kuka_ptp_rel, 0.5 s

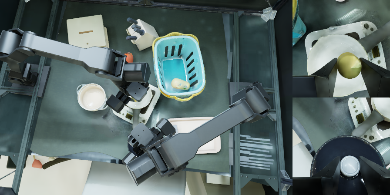R joints 32 126 121 -72 21 73, -222 -45 153, 18 38 -91, 77 -62 -11, 21. L joints 0 118 100 -52 9 28, -56 -3 115, -17 -33 -93, -84 54 -4, 27. Camera -237 -57 859, 23 2 -97, 9 -100 0

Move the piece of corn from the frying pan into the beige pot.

R: GRIP(10.4)
L: PTP_REL {A1 -2.17, A2 -25.99, A3 -29.42, A4 1.24, A5 -0.89, A6 -2.02}
L: GRIP(19.7)
